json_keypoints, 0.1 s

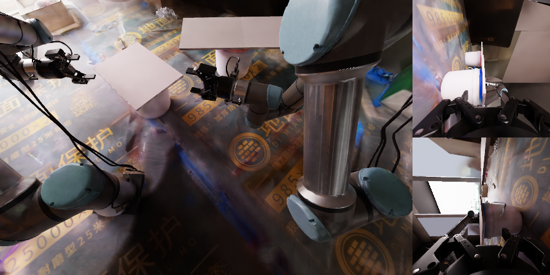R 382 118 198, 30 95 -6, -2 -5 -100, 88. L 451 523 197, 5 -100 0, 0 0 100, 87. Camera -64 32 651, 43 3 -90, 2 -100 -2
{"right": {"points": [346.2, 3.2, 204.9, 383.0, 120.4, 251.8, 380.9, 114.7, 144.4]}, "left": {"points": [444.8, 643.0, 197.3, 450.4, 522.9, 250.6, 450.9, 523.3, 143.3]}}

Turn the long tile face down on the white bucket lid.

{"right": {"points": [344.4, 0.4, 206.6, 381.1, 117.5, 253.7, 379.2, 111.9, 146.3]}, "left": {"points": [444.1, 647.0, 197.3, 449.7, 527.0, 250.6, 450.0, 527.3, 143.3]}}
